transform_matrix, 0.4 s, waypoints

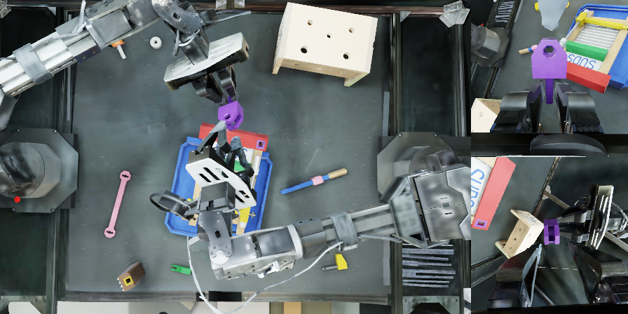R 64 0 287, 83 -1 -55, 49 48 73, 40. L 129 -4 240, -50 -49 -72, -26 87 -42, 10. Camera -4 -1 859, 5 -2 -100, 1 -100 2
right matrix: -0.263 0.488 0.832 0.064 0.875 0.483 -0.006 0.000 -0.405 0.727 -0.554 0.287; gripper: 0.040
left matrix: -0.828 -0.261 -0.496 0.129 0.020 0.870 -0.492 -0.004 0.560 -0.418 -0.715 0.240; gripper: 0.010

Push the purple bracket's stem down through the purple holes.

right matrix: -0.255 0.488 0.835 0.091 0.875 0.484 -0.016 -0.003 -0.412 0.726 -0.551 0.267; gripper: 0.039
left matrix: -0.829 -0.261 -0.494 0.129 0.020 0.870 -0.493 -0.004 0.559 -0.419 -0.716 0.240; gripper: 0.000
